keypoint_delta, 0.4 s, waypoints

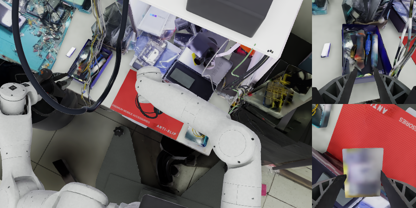R 27 1149 320, 18 97 16, -98 19 -5, 57. L -347 1167 403, 50 67 55, 81 -13 -57, 32. Camera 1261, 0 97 24, 100 0 0

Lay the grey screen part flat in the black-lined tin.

R574506492466490549558486523 L500500500503499497496500502
